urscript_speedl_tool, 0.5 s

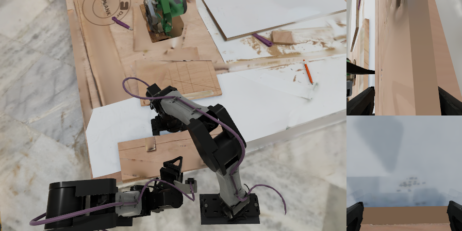R -22 809 278, 2 99 -11, 98 0 17, 86. L 17 793 136, 47 46 75, 5 83 -55, 57. Camera 829, -1 92 40, 100 1 0

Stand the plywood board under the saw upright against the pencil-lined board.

speedl(in_tool([0.004, -0.001, 0.000, 0.00, 0.00, 0.00]), a=5) # right
rq_move(10) # right
speedl(in_tool([0.009, -0.042, -0.014, 0.01, 0.00, 0.00]), a=5) # left
rq_move(148) # left
